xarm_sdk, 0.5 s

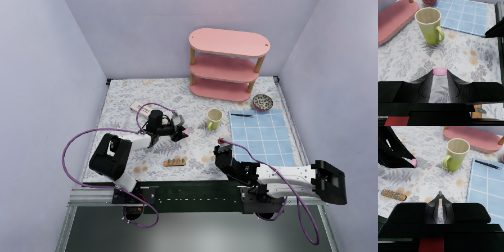R 195 -93 103, 90 27 -35, 29 -96 -1, 6. L 305 58 79, 27 -90 -34, -96 -29 0, 36. Camera -177 29 949, 51 1 -86, 0 -100 -1
right.set_servo_cartesian([195.1, -93.1, 102.7, -179.1, -69.4, 16.0])
right.set_gripper_position(60)
left.set_servo_cartesian([304.7, 57.5, 79.1, 179.3, -70.0, -72.7])
left.set_gripper_position(337)

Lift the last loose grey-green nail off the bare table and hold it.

right.set_servo_cartesian([220.4, -65.9, 135.4, -180.5, -66.8, 45.7])
right.set_gripper_position(18)
left.set_servo_cartesian([299.5, 54.9, 141.6, 177.3, -70.5, -80.7])
left.set_gripper_position(243)
